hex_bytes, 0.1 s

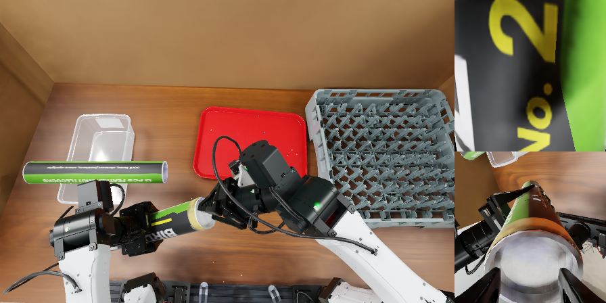R -30 555 110, -76 64 -6, 63 73 -27, 42. L -171 685 95, 41 89 19, -20 -11 97, 68. Camera 891, 1 91 41, 100 -1 0

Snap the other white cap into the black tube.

8008008008088018058DF7FB802803800800800B45
